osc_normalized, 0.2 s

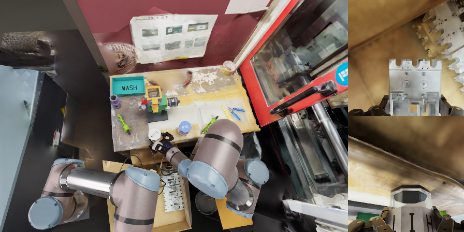R 274 -9 28, 70 41 -58, -50 86 0, 67. L 17 69 -245, 0 0 -100, -50 -86 0, 75. Camera 63 10 982, 32 -15 -94, -17 -98 10

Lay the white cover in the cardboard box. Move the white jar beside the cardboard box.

[0.000, 0.000, 0.000, 0.000, 0.000, 0.000, 0.39, 0.000, 0.000, -0.041, 0.000, 0.000, 0.000, 0.21]
